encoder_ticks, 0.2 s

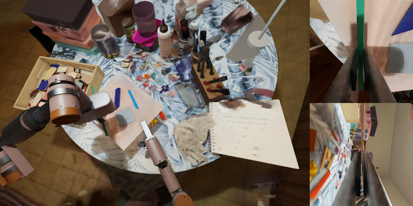R joints 99 -75 -134 -96 -65 13 -7, 447 -69 106, 85 52 0, 0 0 100, 2. L joints -132 -104 146 -83 -30 122 -95, 447 92 149, -5 12 -99, 47 -87 -12, 7. Camera 330 -190 734, 31 13 -94, 9 -99 -11
3176,1200,520,957,1305,2192,1966,2,543,863,3715,1106,1701,3440,964,7

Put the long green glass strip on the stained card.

3176,1200,520,957,1305,2192,1966,0,544,836,3758,1139,1695,3404,884,0
